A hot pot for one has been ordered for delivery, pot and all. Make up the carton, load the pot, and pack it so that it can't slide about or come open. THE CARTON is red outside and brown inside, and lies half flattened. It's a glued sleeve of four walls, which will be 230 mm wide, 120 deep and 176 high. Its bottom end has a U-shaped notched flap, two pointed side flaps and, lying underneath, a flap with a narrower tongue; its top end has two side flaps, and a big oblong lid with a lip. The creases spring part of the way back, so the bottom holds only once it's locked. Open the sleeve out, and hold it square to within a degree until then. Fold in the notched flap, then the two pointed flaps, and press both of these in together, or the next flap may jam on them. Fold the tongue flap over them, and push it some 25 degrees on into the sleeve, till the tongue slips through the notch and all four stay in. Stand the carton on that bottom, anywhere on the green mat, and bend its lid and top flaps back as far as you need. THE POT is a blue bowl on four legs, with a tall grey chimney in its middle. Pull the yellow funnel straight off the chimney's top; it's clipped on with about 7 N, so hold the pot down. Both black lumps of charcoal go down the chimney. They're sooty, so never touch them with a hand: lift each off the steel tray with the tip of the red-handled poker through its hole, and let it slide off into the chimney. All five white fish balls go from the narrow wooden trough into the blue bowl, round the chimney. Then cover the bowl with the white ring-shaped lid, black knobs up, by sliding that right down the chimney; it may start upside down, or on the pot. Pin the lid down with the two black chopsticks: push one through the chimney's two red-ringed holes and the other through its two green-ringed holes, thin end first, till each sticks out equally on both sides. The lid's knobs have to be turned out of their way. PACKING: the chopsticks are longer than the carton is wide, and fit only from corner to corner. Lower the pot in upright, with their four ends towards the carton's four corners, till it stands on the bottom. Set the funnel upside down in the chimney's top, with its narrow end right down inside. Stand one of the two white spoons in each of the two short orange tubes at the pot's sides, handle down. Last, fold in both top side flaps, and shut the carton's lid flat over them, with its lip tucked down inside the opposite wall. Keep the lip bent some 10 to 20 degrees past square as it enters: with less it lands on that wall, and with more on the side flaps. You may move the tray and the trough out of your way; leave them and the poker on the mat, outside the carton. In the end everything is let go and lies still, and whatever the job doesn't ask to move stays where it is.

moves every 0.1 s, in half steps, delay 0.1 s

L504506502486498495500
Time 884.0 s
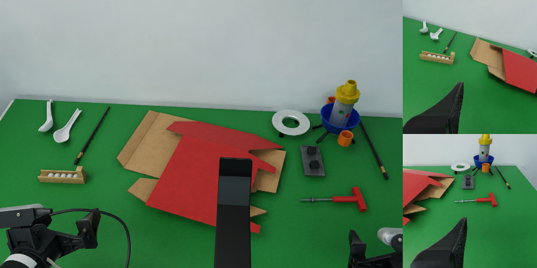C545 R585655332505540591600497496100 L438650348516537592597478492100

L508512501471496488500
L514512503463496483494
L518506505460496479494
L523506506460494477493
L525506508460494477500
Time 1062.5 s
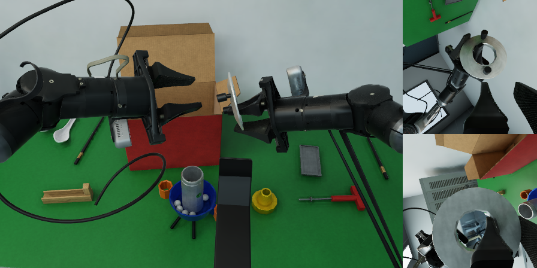C545 R519616373413536534530593479032 L499596366588530538483446582038

L510504499494502496500
L508506501
L508508501
L508508499
L508508499
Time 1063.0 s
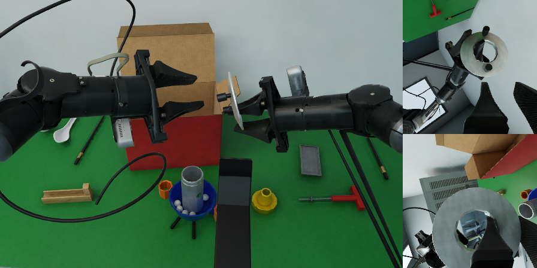C545 R519615372413535534530593479032 L500595365589528536483448584038

L508510499
L506510500
L506508502
L506508502
L506510502
L506508502
L506508502
L506510502
L506510502
L506508502
L506508502
L506510502
L506510502
L506510502
L506510502
L506510502
L506508500
L504506500
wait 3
L519510507500502500500
L531516512
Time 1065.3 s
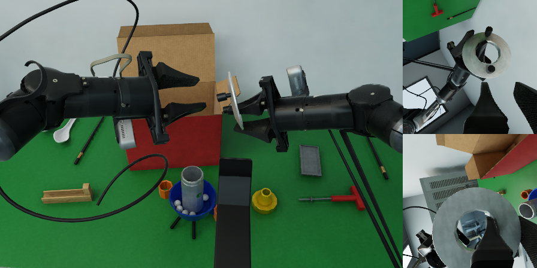C545 R519615372413535534530593479032 L501596365589529535484449585038

L533516516502502500500
L530512520
L523506518506500500500
L521502517506500500500
L515498513506500500500
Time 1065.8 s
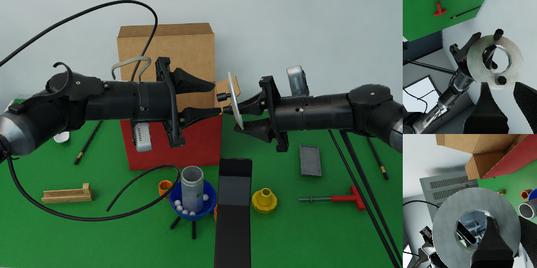C545 R519615372413535534530593479032 L507600367590529532486450586038

L515496513506498500500
L515496511506498500500
L515496513506498500500
L515496513
L509494511
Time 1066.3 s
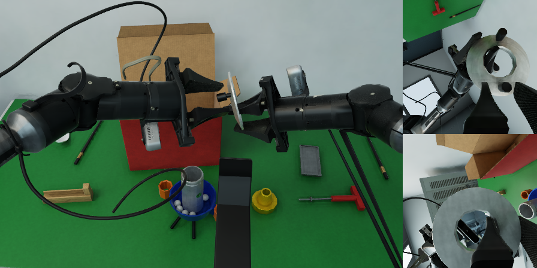C545 R519615372413535534530593479032 L511601369590529532486449585038

L503494508
L500494506504498500462
L498492504504498500462
L498494506504498500477
L500496502504498500488
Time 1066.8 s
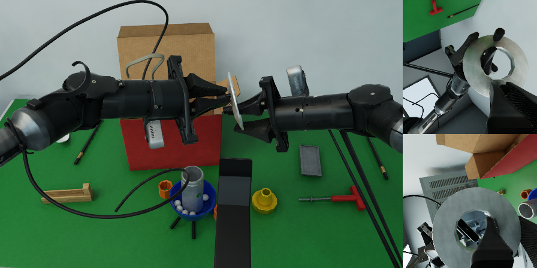C545 R519615372413535534530593479032 L511601370590528533485449585013

L500496502504500502488
L500496502504500502488
hold
hold
hold
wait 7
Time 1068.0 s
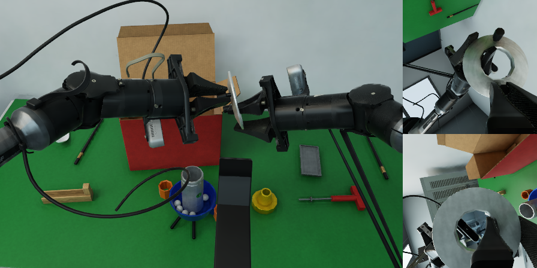C545 R519615372413535534529593480032 L511600370590528533485448584013

R500502500498500498517
R500502500500500498517
R500502500500500498511
R500506500 L498496500
R500506500 L496496500
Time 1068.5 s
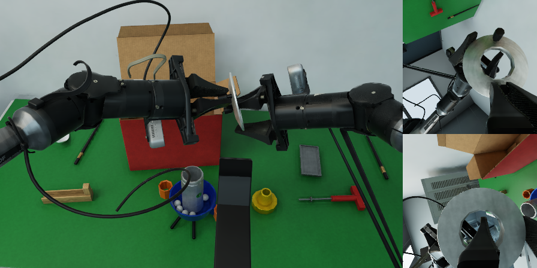C545 R519614373413535535528593478047 L512601370590529533486447584013

R500506500 L498496500
R500508498 L498496500
R500508498 L498496498
R519500491 L498496498
R537492485 L498496500
R550488476 L498496498
R558486472
R550496476507494489500
R541512481515492481500
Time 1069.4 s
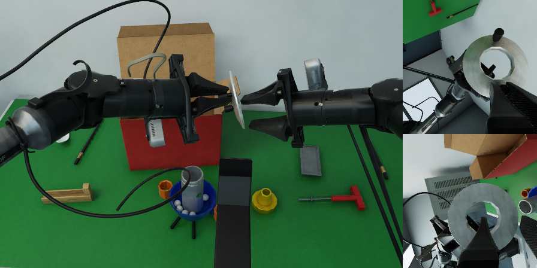C545 R526609370413533536528594480047 L512600370590528533486447584013

R529524488524490472500 L492510497507502512490
R524530492530488468500 L487522493518504523490
R518534497531486464507 L483528487524508532490
R518538501531484462507 L483526483527508534490
R516540505533482461506 L483524483529510536490
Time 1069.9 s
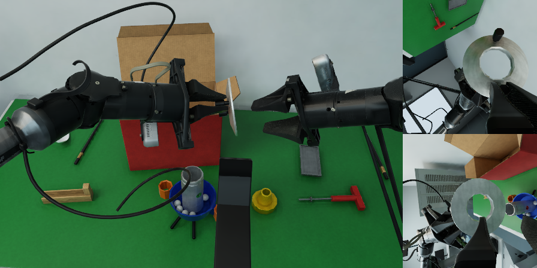C545 R531611368416541536543590498051 L510605369587537533496439579013

R515536507535482461500 L483524483529510536490
R511536507535480461500 L481522485529512536490
R509536509533478461500 L481520485529512536490
R509538509533476461505 L481520485529512534490
R509540511531476460505 L481520483529512534490
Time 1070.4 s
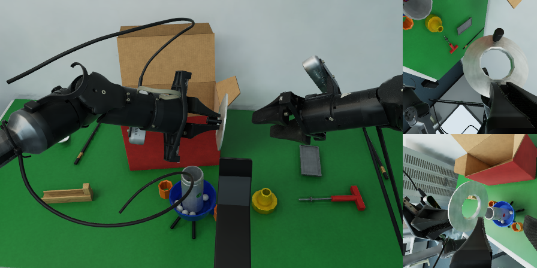C545 R533616369423552536562574526057 L506613366577554534524426563013

R507546514529474460505 L481522483529512534490
R507550516527474460500 L481524485529512536490
R507550516527472462505 L479528487529514536490
R505550516527472462500 L479530487529514536490
R505548516527472462500 L477530488529514536490
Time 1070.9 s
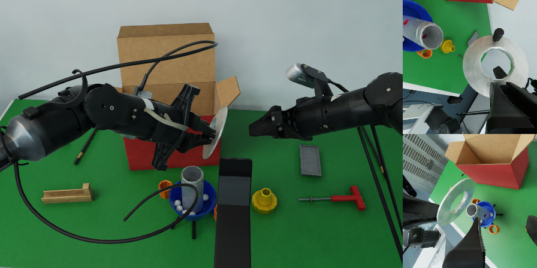C545 R534622371430563534570551550065 L503618364566565538548424544013

R505548518527470462500 L477528490529514534490
R505548518525470462505 L477526492529514534490
R505550518525468462505 L477524494529514534490
R505550516525468462505 L477524494531514534490
R505550516523466462500 L478524496531516534490
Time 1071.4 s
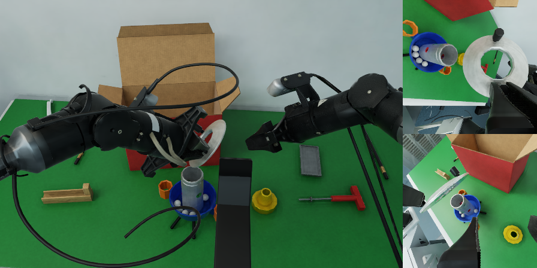C545 R534628374438571533566524571071 L499624362554572544570433523013

R503548516523466462500 L478522496531516534490
R503548518523466464500 L478520498530516532490
R505538514516476473500 L478518500532516532490
R505526510509486483500 L478518500532516532490
R505518508503494490500 L480518499532518532490
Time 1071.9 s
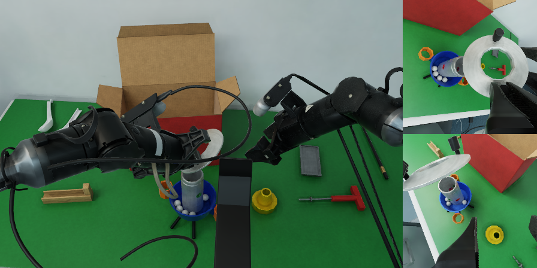C545 R534633376445578532554504584072 L495628361544573552586449499013

R504516506502496494500 L480518501532518532490
R504516506502498494500 L480518501532518532490
R504516506502498494500 L480516501532518532490
R504516506 L480516501532518530490
R504516504 L480516501532518530490
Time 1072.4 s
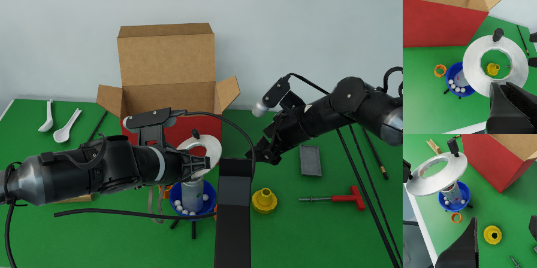C545 R534633377446577532554503584072 L493632361536570561593472477013

R504518504500498494500 L482518501532520530490
R504518504500498494500 L482516501532520530490
R504516504 L484518501530518528490
R504516504 L484518501528516526490
R506516504 L486510503519510517490
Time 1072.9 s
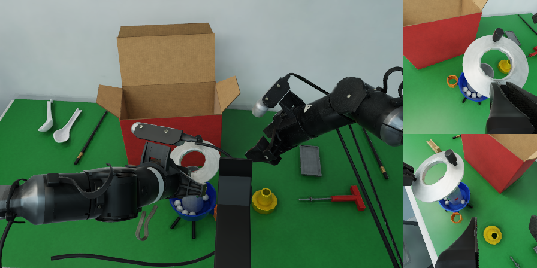C545 R534633377446577532554503584072 L491636360533565569591497458013

R506516504 L488510505511504509490
R504516504 L490512505506500504490
R504516504 L492516505
R504516504 L494518504
R504516504 L498518502504500502490
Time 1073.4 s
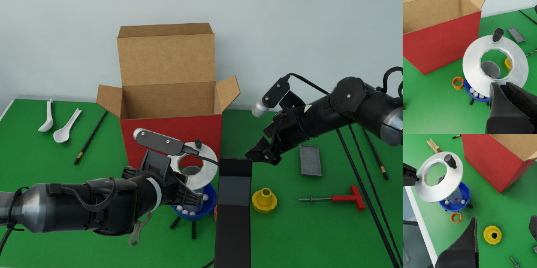C545 R534633377446578532554503584072 L489638360532563571590503456013

R504516504 L498518502
R504514504 L498514502
R504510502 L498508504
R502506500 L498506502
R502506500 L498506502
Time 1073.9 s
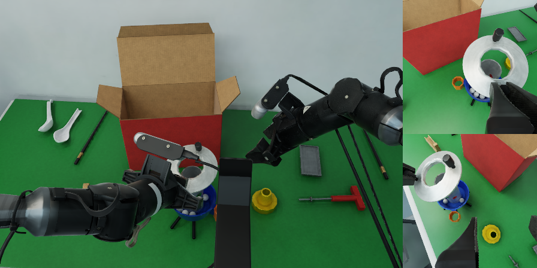C545 R534634377447579532554502584072 L490640360533562571590504456013

R502504500 L498506502
R502504500 L496506502
R502506500 L496506502
R502506500 L496504502
R502506500 L496504502
R502506500 L496504502
R502504500 L496504502
R502504500 L496504502
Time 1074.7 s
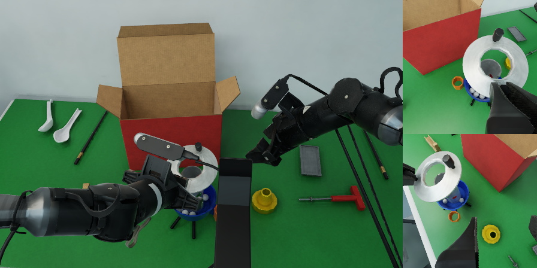C545 R534634377447579532553502584072 L490640360533562571590504456013

L496504502
L498504502
L498502502
hold
hold
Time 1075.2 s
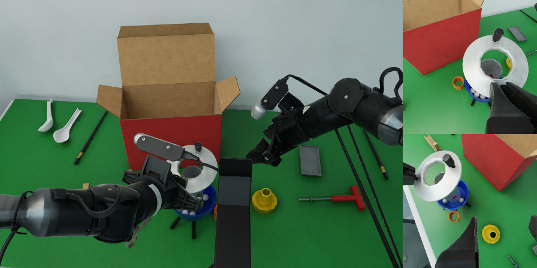C545 R534635377447579532553501585072 L489641360532562572590504456013

L498508502
L498514502498502502490
L498518502
L498518502
L498518502
L496516504
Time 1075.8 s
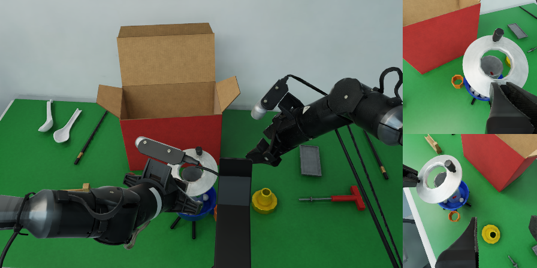C545 R534635377447579532553501585072 L489643360533563571589505455013

L498516506
L501516508498500500490
L499512508
L501508510496500502490
L503506514494500504490
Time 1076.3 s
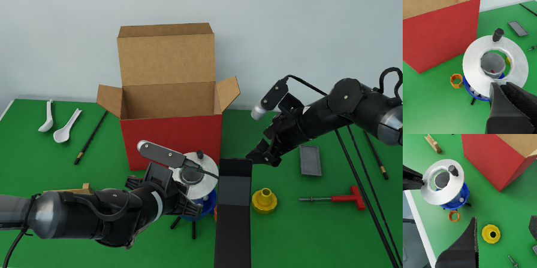C545 R534635377447579532553502585072 L490646361534563569589504454013

L503504512494500504490
L505500510486500505490
L504500506480498507490
L506500504477500510490
L502502504475498510490
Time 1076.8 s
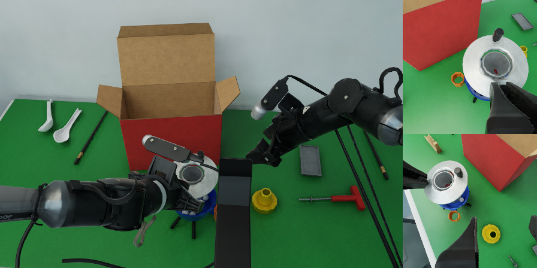C545 R534635377447579532553502585072 L490647363529571563588505453013

L500506504481500509490
L500514500484500507490
L500516500488498505490
L500522500490498505490
L500516500492498503490
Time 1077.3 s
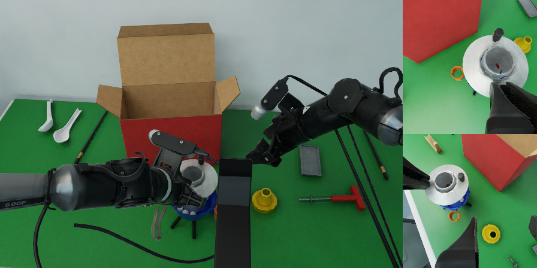C545 R534635377447579532553502585072 L490650363525579556588506453013

L500512502492498503490
L502512502494498500490
L502514502
L502514502
L502516502
